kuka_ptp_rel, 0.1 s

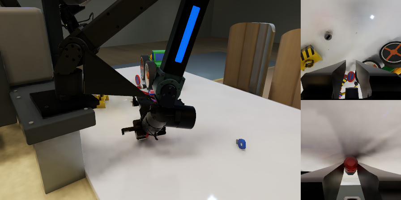R joints -28 141 37 6 -44 -105, 218 -233 14, 21 67 -71, -95 30 1, 20. L joints 10 64 29 -28 5 68, 248 277 224, 42 0 -91, 79 48 37, 18. Camera -146 -737 383, 56 74 -37, 79 -61 0

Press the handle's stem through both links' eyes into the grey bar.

R: PTP_REL {A1 0.03, A2 -2.90, A3 -1.13, A4 -1.79, A5 0.06, A6 0.07}
R: GRIP(8.5)
L: GRIP(16.6)
